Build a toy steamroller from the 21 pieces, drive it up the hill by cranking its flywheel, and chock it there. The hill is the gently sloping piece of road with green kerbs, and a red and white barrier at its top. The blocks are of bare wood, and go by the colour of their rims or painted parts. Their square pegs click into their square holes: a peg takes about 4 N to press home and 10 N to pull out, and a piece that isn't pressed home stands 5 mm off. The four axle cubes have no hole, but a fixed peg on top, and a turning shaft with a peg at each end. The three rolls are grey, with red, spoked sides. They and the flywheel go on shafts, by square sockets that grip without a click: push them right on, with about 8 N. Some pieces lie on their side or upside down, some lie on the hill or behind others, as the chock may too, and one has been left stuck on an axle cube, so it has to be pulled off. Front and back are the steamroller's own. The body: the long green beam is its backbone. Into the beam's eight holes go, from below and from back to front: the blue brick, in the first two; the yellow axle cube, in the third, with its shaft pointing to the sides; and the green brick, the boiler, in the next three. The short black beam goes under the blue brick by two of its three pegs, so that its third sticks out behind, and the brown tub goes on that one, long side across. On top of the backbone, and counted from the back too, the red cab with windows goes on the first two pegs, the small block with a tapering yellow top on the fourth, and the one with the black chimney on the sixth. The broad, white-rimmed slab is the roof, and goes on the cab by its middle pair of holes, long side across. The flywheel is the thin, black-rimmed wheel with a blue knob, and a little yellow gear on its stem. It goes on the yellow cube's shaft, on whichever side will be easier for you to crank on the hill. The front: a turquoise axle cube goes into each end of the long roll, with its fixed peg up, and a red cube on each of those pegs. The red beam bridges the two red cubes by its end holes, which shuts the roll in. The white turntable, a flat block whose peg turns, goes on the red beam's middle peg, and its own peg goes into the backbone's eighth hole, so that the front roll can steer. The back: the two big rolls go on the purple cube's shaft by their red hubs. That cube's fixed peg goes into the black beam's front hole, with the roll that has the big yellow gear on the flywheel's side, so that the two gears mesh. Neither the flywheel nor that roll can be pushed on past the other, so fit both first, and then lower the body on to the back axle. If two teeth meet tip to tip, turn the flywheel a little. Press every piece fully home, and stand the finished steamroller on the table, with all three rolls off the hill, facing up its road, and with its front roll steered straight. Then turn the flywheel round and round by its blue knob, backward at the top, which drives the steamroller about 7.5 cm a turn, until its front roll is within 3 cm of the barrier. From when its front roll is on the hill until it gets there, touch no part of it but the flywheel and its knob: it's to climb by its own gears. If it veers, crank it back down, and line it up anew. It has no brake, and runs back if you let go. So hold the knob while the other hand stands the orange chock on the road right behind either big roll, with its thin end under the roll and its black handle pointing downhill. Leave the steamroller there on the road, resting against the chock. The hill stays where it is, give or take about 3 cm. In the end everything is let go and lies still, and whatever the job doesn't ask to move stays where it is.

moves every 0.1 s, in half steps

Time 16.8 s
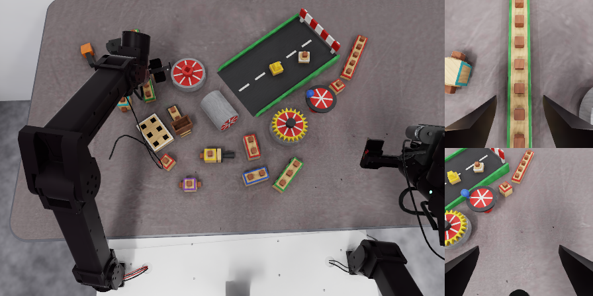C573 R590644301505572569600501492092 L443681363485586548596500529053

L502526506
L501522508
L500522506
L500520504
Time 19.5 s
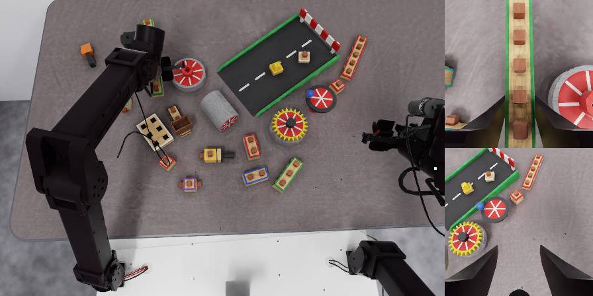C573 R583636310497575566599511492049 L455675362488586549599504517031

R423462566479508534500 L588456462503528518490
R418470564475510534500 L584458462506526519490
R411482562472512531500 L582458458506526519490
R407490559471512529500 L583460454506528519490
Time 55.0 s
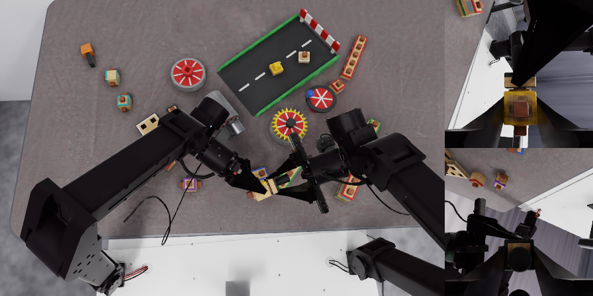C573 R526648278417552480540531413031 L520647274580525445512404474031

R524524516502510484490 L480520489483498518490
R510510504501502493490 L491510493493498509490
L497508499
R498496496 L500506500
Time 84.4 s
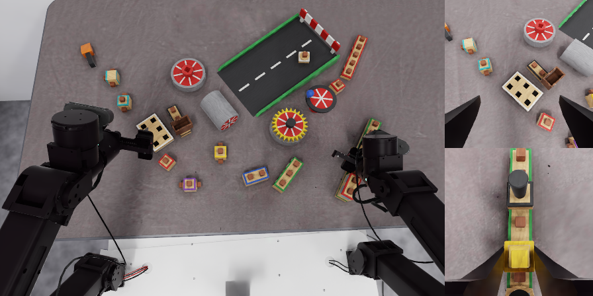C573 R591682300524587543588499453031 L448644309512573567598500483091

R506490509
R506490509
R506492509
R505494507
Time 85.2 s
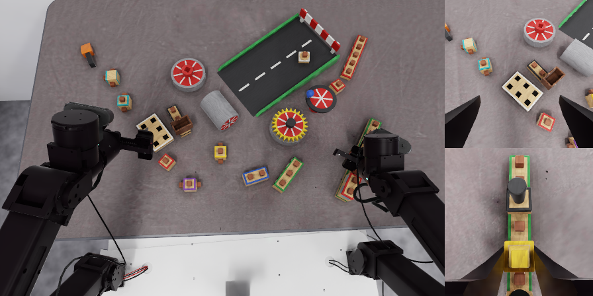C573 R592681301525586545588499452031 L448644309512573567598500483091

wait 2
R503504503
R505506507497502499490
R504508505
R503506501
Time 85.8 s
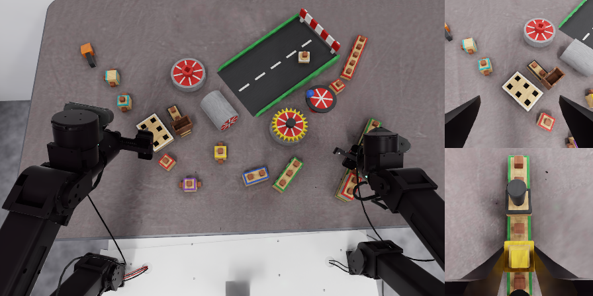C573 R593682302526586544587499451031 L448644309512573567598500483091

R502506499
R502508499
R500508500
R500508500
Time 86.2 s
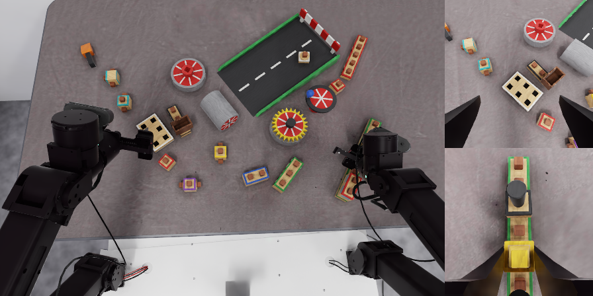C573 R593682303526586545587499451031 L448644309512573567598500483091

R500510496
R500508494
R499510492
R499510492
R499510492
R499508492
R497508493
R497508493
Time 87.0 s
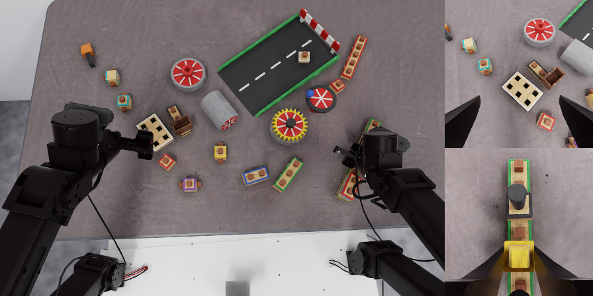C573 R593682303527585545587499451031 L448644309512573567598500483091

R498506494
R498506494
R498506494
R498506494
R498506494
R498506494
R498506494
R498506494
R498506494
R498506494
R498502494
R498498494
R498492494
R498486494
R497488499
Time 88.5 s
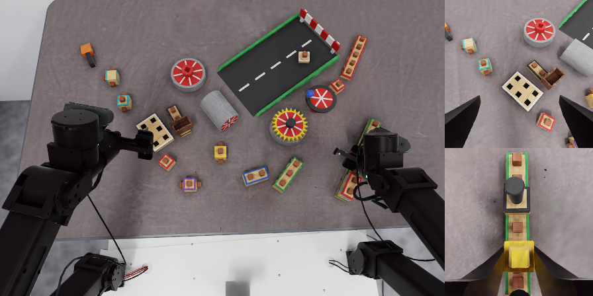C573 R593682301526587542587498451031 L448644309512573567598500483091

R500488504
R499488509
R500488511
R500488511506500500490
R500488511506500500490
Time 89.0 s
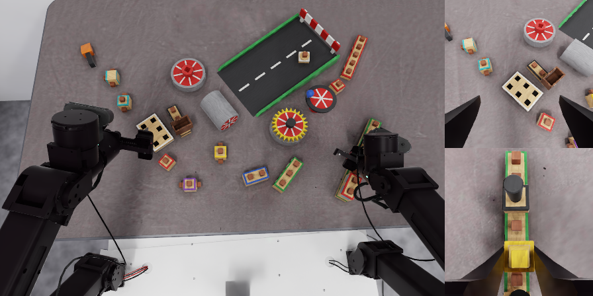C573 R593682301526587542587498451031 L448644309512573567598500483091

R499490509
R499492509
R500496506
R502498504
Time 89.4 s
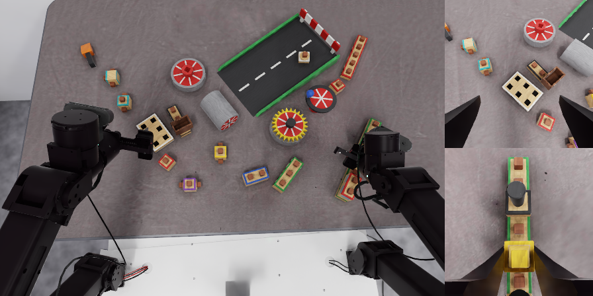C573 R593681302526586543587499451031 L448644309512573567598500483091

hold
hold
hold
R501502497
R501504497
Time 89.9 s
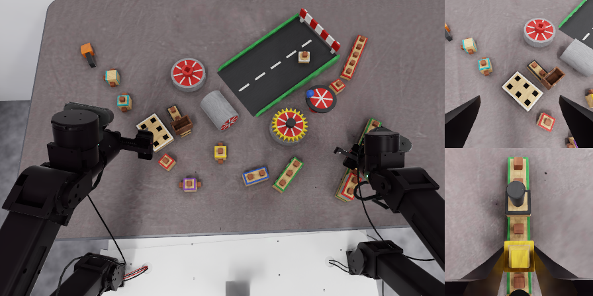C573 R593681302526586543587498451031 L448644309512573567598500483091

R499506498
R500506500
R500506500
R500506500
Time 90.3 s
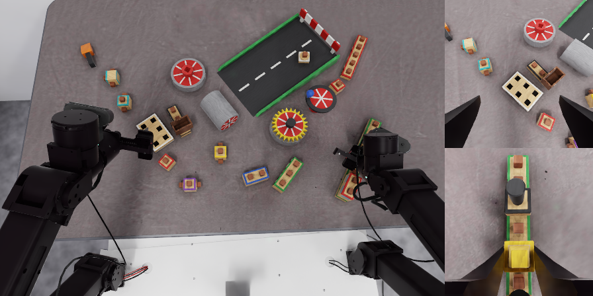C573 R593682302526586544587498451031 L448644309512573567598500483091

R500506500
R500508500
R500506500
hold
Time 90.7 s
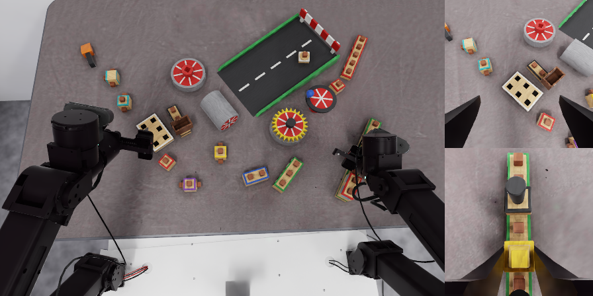C573 R593683302526586544587498451031 L448644309512573567598500483091

hold
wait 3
R500506496496500500490
R500514494
R497520488494500500490
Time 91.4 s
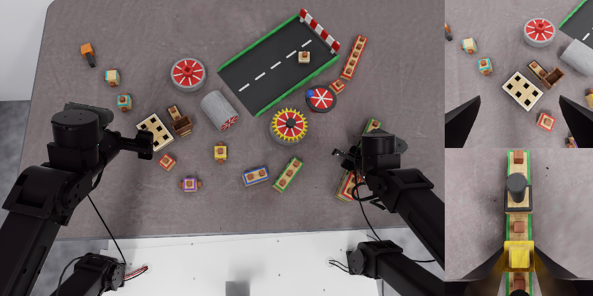C573 R593684302526586543587497452031 L448644309512573567598500483091

R498524484492500501490
R498522479490500502490
R497520477488500503490
R497518477488500503490
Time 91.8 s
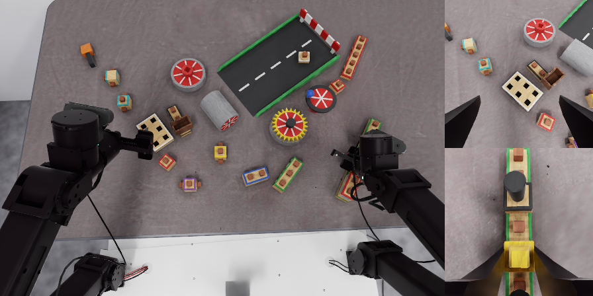C573 R593685302527586543587497452031 L448644309512573567598500483091

R496518480489500505490
R497510488494500502490
R499502498499500503490
R499500503501500502490
R499498503501500502490
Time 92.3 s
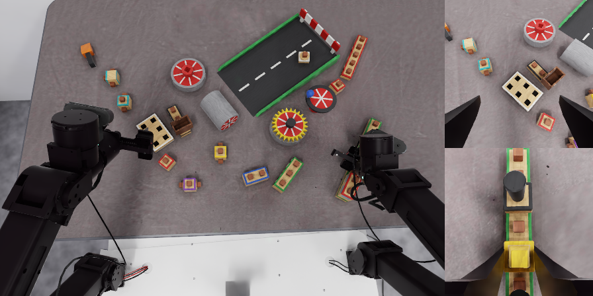C573 R593685302527586543587497451031 L448644309512573567598500483091

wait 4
R500500500501500502514
R500500500500500500514
R500500500500500500512
hold
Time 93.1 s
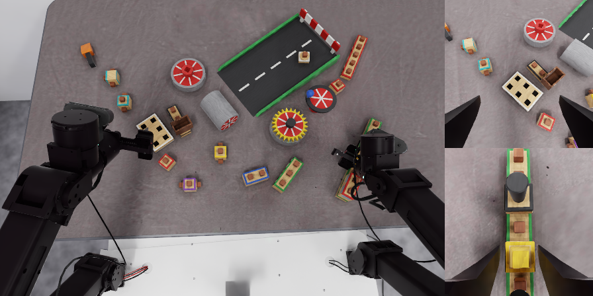C573 R593685302526586543587498451044 L448644309512573567598500483091

hold
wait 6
R493474494
R487446488
R492428490486500502510
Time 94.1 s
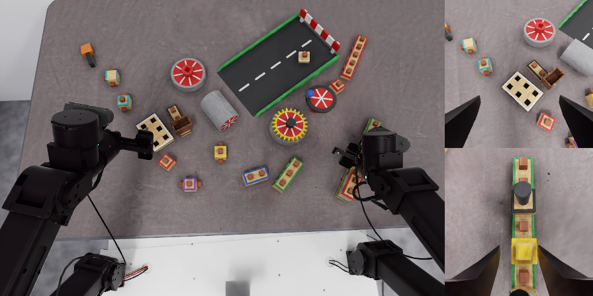C573 R591679302525586544588499452044 L448644309512573567598500483091

R501428491467502505510
R506442504453500511506
R508458510444498516500
R515476516441498524500
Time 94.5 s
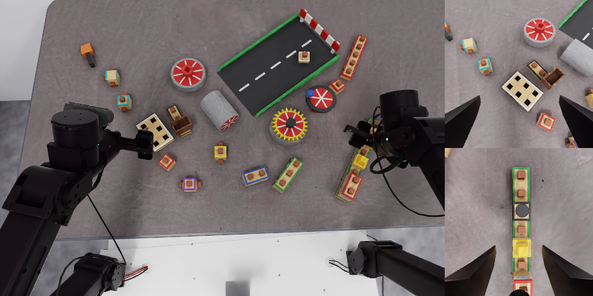C573 R593665307519596519588492452053 L448644309512573567598500483091

R518482518443500530500
R522492517445502535500
R522496517449502538500
R518520508458504534500
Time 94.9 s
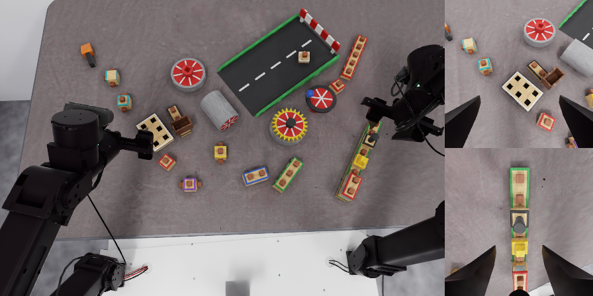C573 R598664314499599490588496452053 L448644309512573567598500483091

R511540500465504531500
R500546489478502520500
R494546485489500509500
R491526489
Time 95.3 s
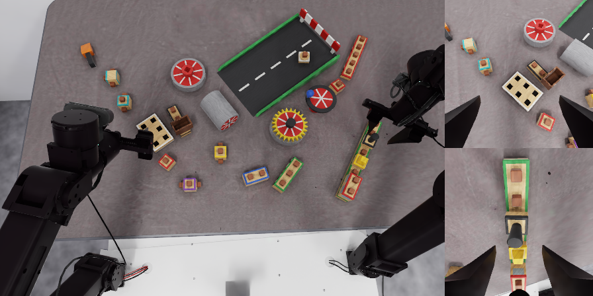C573 R599672313490597478587498451053 L448644309512573567598500483091

R494510496
R497502497
R498502494
R496502495
R496502495
R498502494
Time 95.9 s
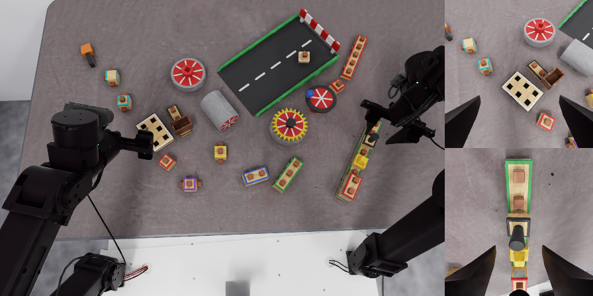C573 R599673313490597479587499451053 L448644309512573567598500483091

R498500494
hold
hold
hold
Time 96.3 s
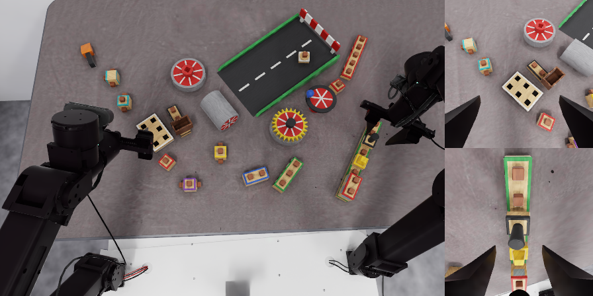C573 R599673313489597477587498451053 L448644309512573567598500483091

hold
R497518497500502500500
R494532496
R495532498502504499500
R497526503
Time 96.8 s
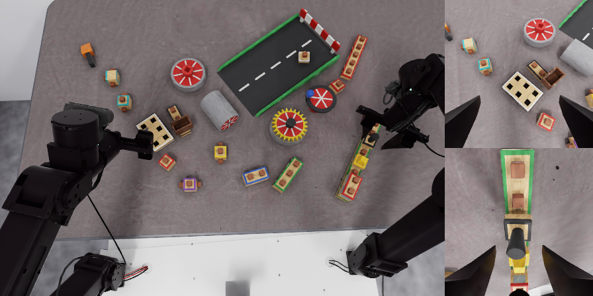C573 R598678311489596476587498451053 L448644309512573567598500483091

R497522503
R497520503
R499518503
R499516503
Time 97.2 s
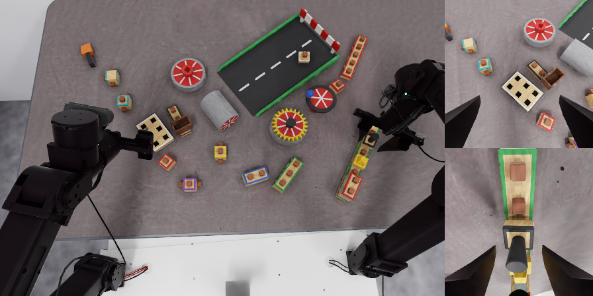C573 R598681311489597477587498450053 L448644309512573567598500483091

R499510503
R499510503
R498514501
R499510503
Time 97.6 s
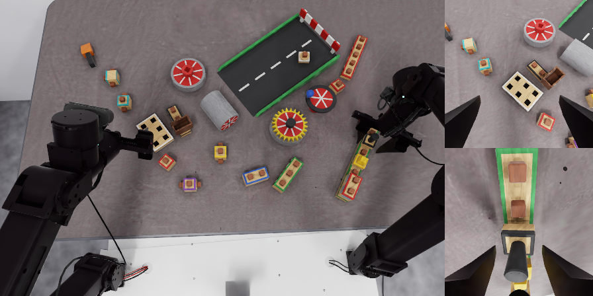C573 R598683310489597477587498450053 L448644309512573567598500483091

R499504503
R500500504502500499460
R499500503502500499460
R499500503502500499461
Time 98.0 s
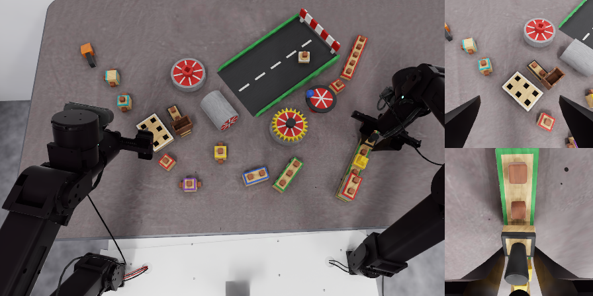C573 R598684311489597477587498450031 L448644309512573567598500483091

R499500503502500499470
R499500503502500499470
R499500503502500499470
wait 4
R503506501502498504490
R502510499503496507490
R500516500503494507490
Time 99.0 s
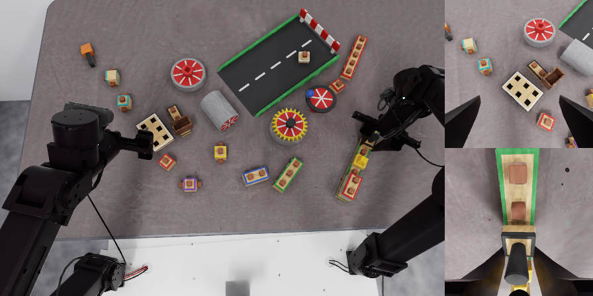C573 R598684311487597478587501450031 L448644309512573567598500483091

R502520499
R502518499
R503518501
R503516501
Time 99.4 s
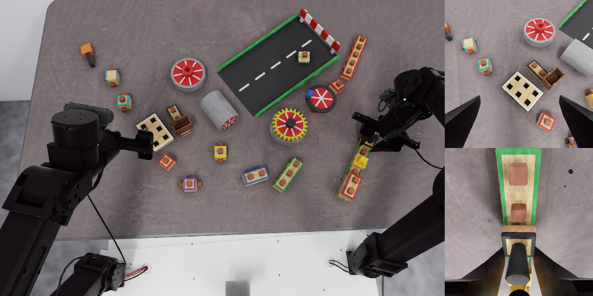C573 R598685311486597479587502451031 L448644309512573567598500483091

R501514502
R499508503
R499500503
R501498502
R500498500
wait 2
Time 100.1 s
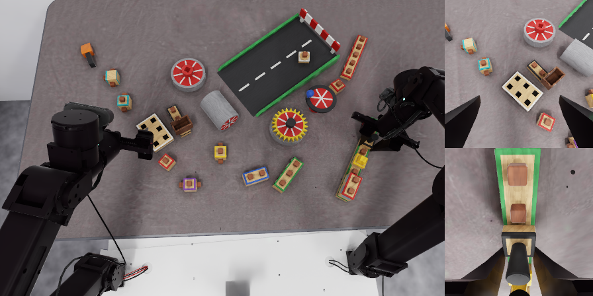C573 R597685311485597479587503451031 L448644309512573567598500483091

hold
hold
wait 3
R501500497500500500514
R501498497500500500514
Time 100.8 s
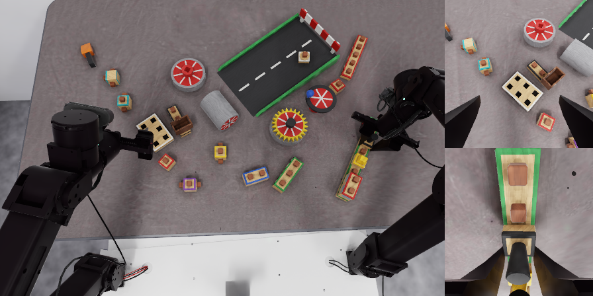C573 R597685311485597479588503452032 L448644309512573567598500483091

R499498498500500500512
R500498500
hold
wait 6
R504470505
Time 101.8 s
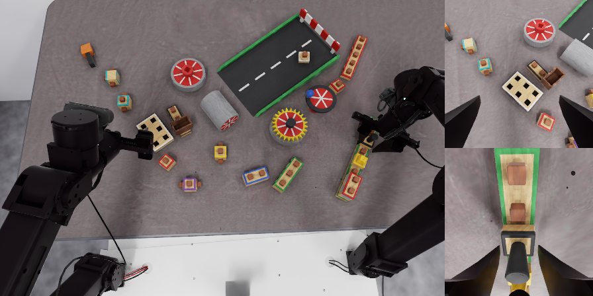C573 R598684311485597479588503452044 L448644309512573567598500483091

R506438510 L500502500
R499420498513500490510
R492422480524500479510
R488468475530502477506
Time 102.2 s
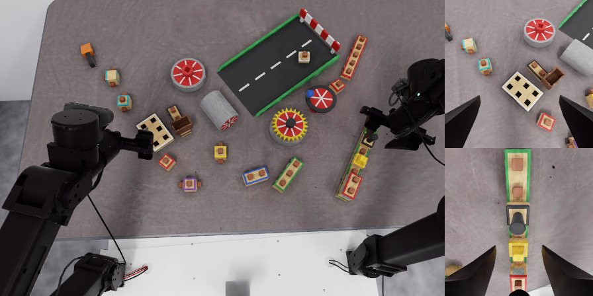C573 R597670309493599490588502453053 L448644309512573567598500483091

R486518482532502478500
R496550495520504485500
R502548510512504493500
R506530515507502497500
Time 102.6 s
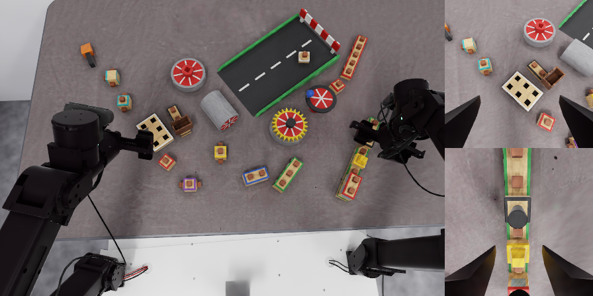C573 R595677306500600499588500453054 L448644309512573567598500483091

R503512512
R504502509
R503502507
R503502507
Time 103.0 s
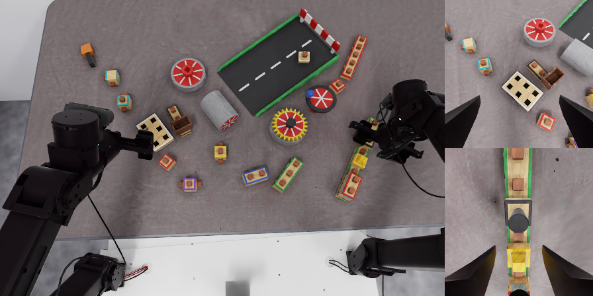C573 R595678307500600500588500453054 L448644309512573567598500483091

R503502507
R502502506
hold
hold
